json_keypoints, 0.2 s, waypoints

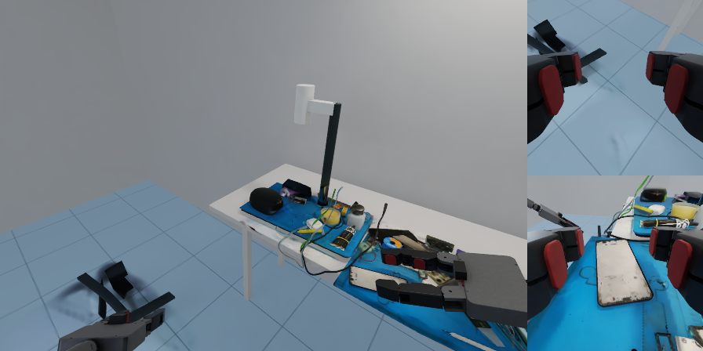R 640 -356 58, 46 83 -31, 87 -49 0, 106. L 709 413 -241, 75 0 -66, 0 -100 0, 106. Base. Camera 128 0 612, 90 -1 -44, -1 -100 2
{"right": {"points": [584.8, -455.5, 94.9, 585.2, -325.0, 58.2, 695.4, -386.1, 58.2]}, "left": {"points": [619.6, 412.6, -161.2, 709.1, 349.7, -241.2, 709.4, 475.7, -240.7]}, "base": [0.0, 0.0, 0.000]}

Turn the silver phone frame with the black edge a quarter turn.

{"right": {"points": [587.7, -448.5, 83.2, 587.9, -318.1, 46.1, 698.0, -379.4, 45.4]}, "left": {"points": [619.5, 412.6, -161.3, 709.2, 349.7, -241.1, 709.5, 475.7, -240.6]}, "base": [0.0, 0.0, 0.002]}
